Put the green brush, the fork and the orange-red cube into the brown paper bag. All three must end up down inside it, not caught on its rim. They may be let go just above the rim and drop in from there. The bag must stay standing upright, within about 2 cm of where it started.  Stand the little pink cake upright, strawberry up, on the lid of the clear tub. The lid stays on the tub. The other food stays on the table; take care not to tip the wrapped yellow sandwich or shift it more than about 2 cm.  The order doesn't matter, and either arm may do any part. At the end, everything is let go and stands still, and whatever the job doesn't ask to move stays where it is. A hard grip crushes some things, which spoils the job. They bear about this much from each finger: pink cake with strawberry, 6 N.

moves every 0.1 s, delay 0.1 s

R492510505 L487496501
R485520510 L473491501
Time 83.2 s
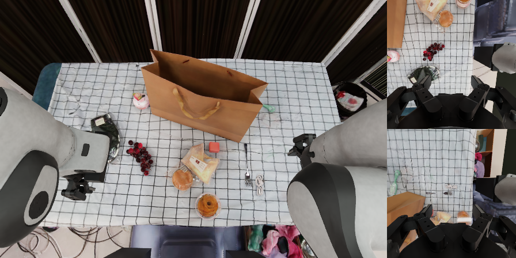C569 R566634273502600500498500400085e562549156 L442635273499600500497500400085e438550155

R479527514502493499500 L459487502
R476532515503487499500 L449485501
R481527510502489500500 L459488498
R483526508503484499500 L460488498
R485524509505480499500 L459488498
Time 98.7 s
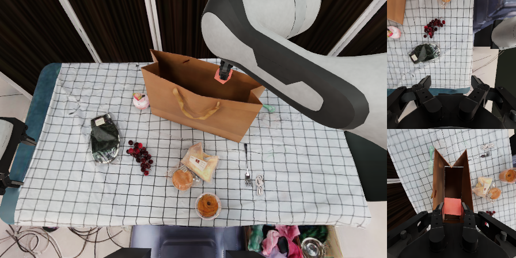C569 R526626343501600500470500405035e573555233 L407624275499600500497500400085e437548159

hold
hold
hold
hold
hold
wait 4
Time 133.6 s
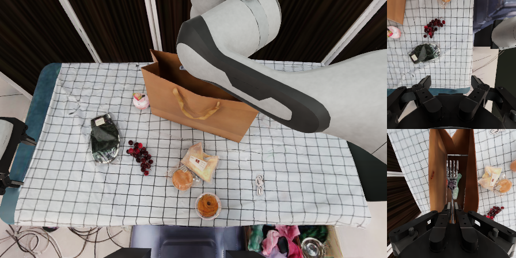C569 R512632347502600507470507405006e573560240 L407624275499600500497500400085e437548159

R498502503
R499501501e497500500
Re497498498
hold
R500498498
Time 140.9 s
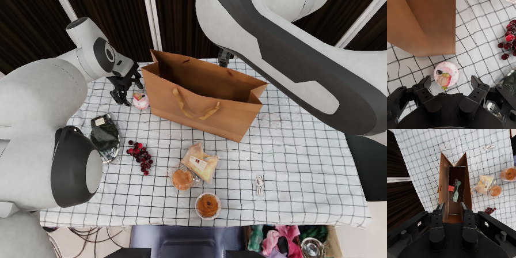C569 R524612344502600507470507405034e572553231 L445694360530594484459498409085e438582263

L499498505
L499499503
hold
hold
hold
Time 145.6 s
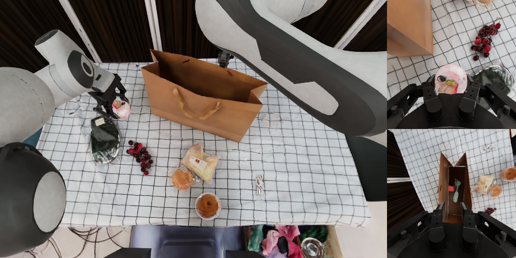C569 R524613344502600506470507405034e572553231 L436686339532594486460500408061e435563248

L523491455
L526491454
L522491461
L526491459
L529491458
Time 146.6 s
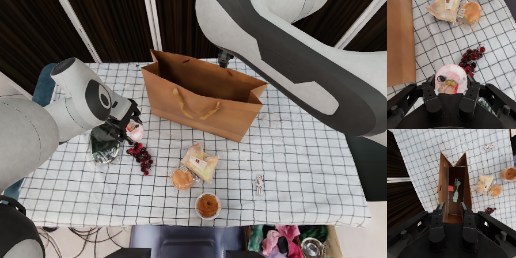C569 R524613344502600506470507405034e572553231 L452686316532594485458500409061e439553233

L532491461
L526491467
L529491464
L531491462
L525491467
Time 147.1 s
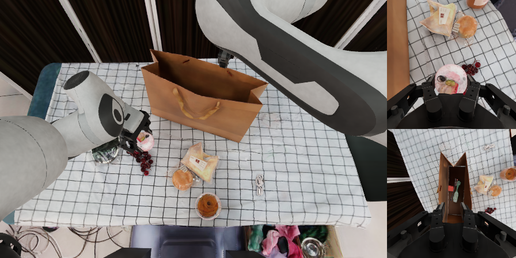C569 R524613344502600506470507405034e572553231 L462686307532594485458500409061e442549227

L528491464
L530491462
L524492467
L527492464
L529492462
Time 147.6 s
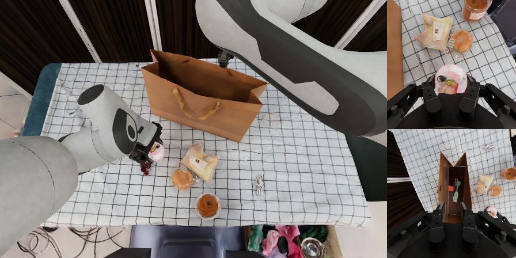C569 R524613344502600506470507405034e572553231 L472686298532594485458500409061e444547221

L524492467
L526492464
L528492462
L522492468
L525492465
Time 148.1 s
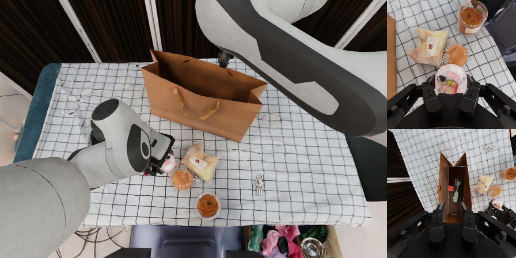C569 R524613344502600506470507405034e572553231 L482686288532593485458500409061e445545215

L527492463
L522493468
L524493465
L526493463
L520493469
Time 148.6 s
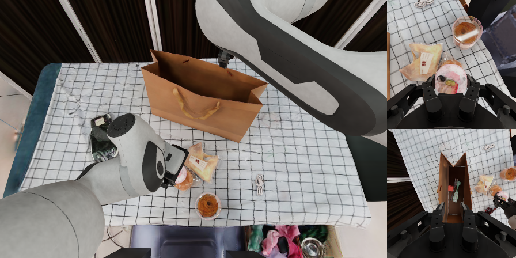C569 R524613344502600506470507405034e572553231 L492686278533593485459500409061e447544210

L523493466
L525493464
L519494469
L520494468
L518494470
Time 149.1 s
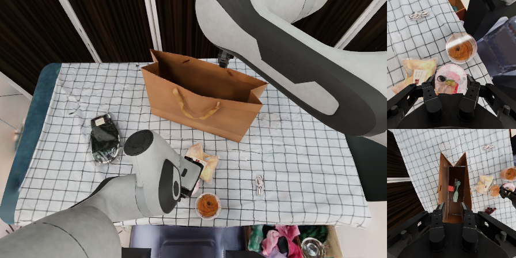C569 R524613344502600506470507405034e572553231 L502686269532593485459499409061e449543206

L517494471
L512494476
L510494479
L507494481
L507494483
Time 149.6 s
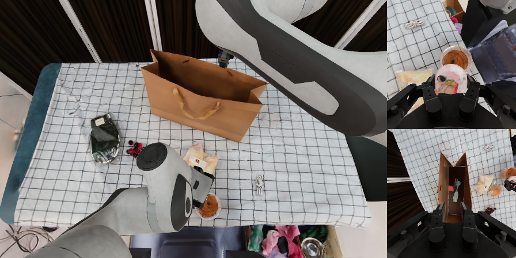C569 R524613344502600506470507405034e572553231 L509686262532593485459499409061e450543203

L506494483
L505494484
L504494485
L503494485
L503494485
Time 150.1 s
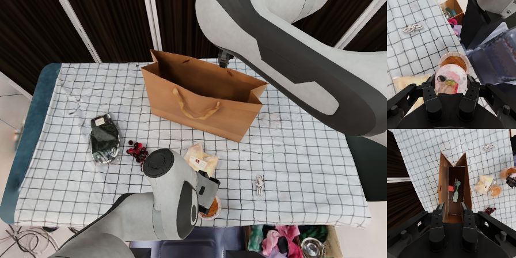C569 R524613344502600506470507405034e572553231 L512686259532593485459499409061e450543202

L501494487
L499494489
L498494491
L497494492
L497494493
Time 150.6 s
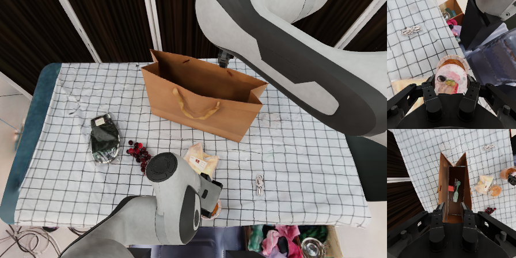C569 R524613344502600506470507405034e572553231 L513685257532594485459499409061e450543201

L497495495
L497497498
hold
hold
L501502501
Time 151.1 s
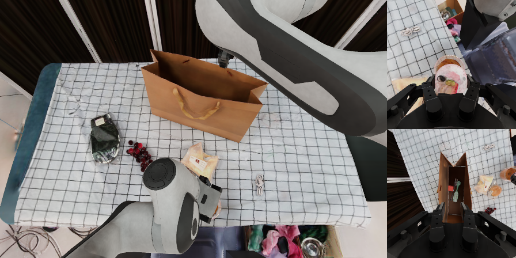C569 R524613344502600506470507405034e572553231 L512683256531594487459501409061e449542197

L501502502
L501502502
L501502502
L501502502
L501502502
L502502502
L502502501
L502502501
L502502501
L502501501
L502501501
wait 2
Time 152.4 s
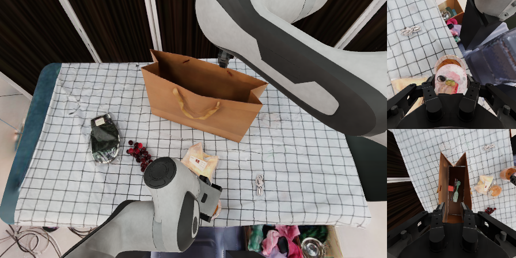C569 R524613344502600506470507405034e572553231 L512684256531594486460500408061e449542198

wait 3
L503502499
L507505497
L511508497
L514510496
L514514498
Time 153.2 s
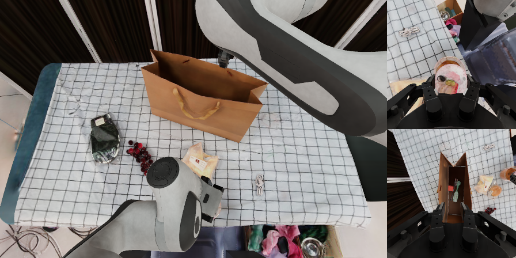C569 R524613344502600506470507405034e572553231 L514685255531594485458499409061e450543200

L513516498
L510515499
L507512499
L505508500
L504504500
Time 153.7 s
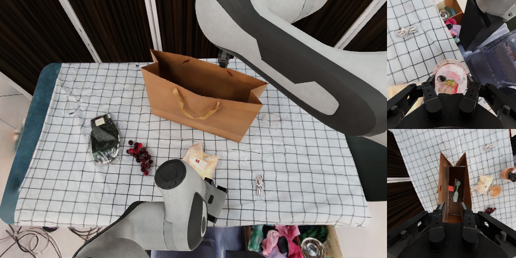C569 R524613344502600506470507405034e572553231 L516690255531594484459498409061e453544205

L504502500
L504501500
L504500500
L503501499
L501501499501500500524
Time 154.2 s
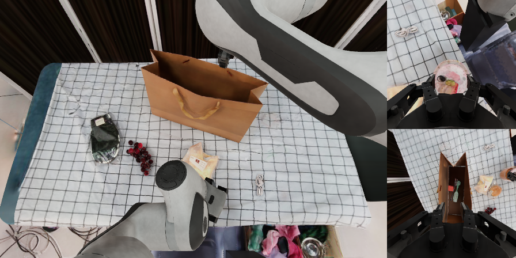C569 R524613344502600506470507405034e572553231 L517690255531594486459500409061e454544206

L499501499500500500524
L498501500500500500522
L498500501500500500509
L495492502
L492484503
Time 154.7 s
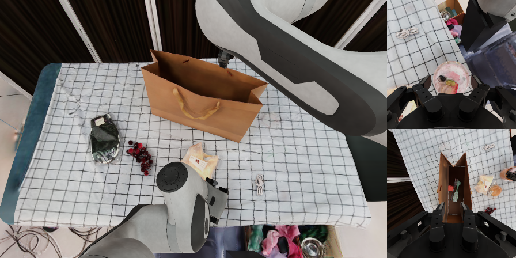C569 R524613344502600506470507405034e572553231 L518690255532594486459500409085e453544204

L488470504
L484455504
L479441505
L474433505
L471436503
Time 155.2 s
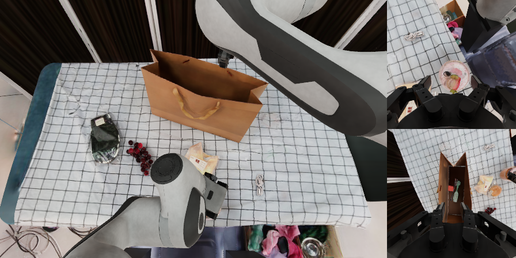C569 R524613344502600506470507405034e572553231 L516679258534593485459501409085e448542197

L470444500501499503500
L474463496500499504500
L478481493500499505500
L481494492499499506500
L482500492499499506500
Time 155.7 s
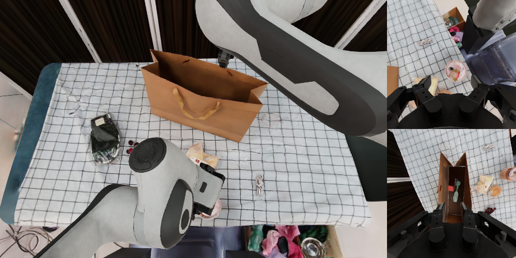C569 R524613344502600506470507405034e572553231 L513664260536592487459503409085e441542183

L483501493499499506500
L484500494499499506500
L487498495500499505500
L491496496500500503500
L495496497
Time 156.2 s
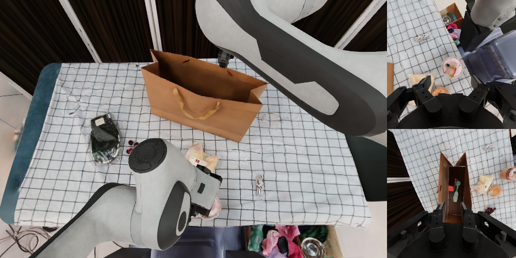C569 R524613344502600506470507405034e572553231 L509665259532594485460500409085e441542182

L498498498
hold
hold
L501502501
L501501502
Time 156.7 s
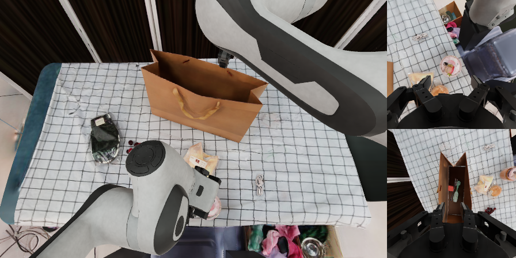C569 R524613344502600506470507405034e572553231 L508664258531594486459500409085e440542180

L501501502
L501501502
L501501502
L501501501
L501501501
L502501501
L502501501
L502501501
L502501501
L502501501
L502501501
L502501501
L502501502
L502500502
L501500502
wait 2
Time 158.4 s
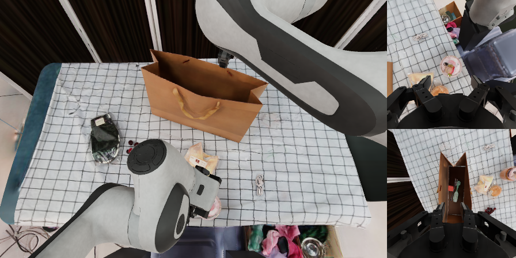C569 R524613344502600506470507405034e572553231 L509664258531594485459499409085e440542180

hold
hold
hold
hold
hold
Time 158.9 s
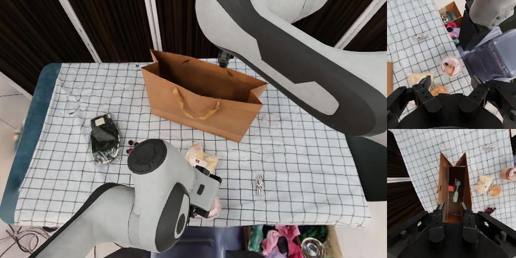C569 R524613344502600506470507405034e572553231 L509664258531594485459499409085e440542181

done
